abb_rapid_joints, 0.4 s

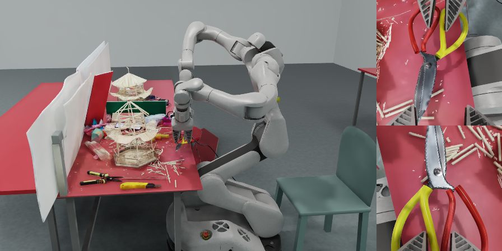R joints 51 -39 -138 -128 100 -34 -5, 386 -23 90, 11 34 -94, 95 -30 0, 23. L joints 33 70 38 -126 -17 42 -77, 398 139 136, -4 -47 -88, -100 8 0, 51. Camera 539 1788 822, -10 -93 -34, -99 10 0
T_ROB_R: MoveAbsJ [51.0,-38.7,-138.1,-128.0,100.2,-33.6,-5.3], vmax, fine, tool0;
T_ROB_R: g_MoveTo 22.8;
T_ROB_L: MoveAbsJ [32.9,70.5,37.9,-126.3,-17.3,41.7,-77.2], vmax, fine, tool0;
T_ROB_L: g_MoveTo 50.5;

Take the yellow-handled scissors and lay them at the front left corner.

T_ROB_R: MoveAbsJ [49.2,-30.4,-134.5,-120.9,92.3,-33.6,6.4], vmax, fine, tool0;
T_ROB_R: g_MoveTo 0.0;
T_ROB_L: g_MoveTo 49.7;
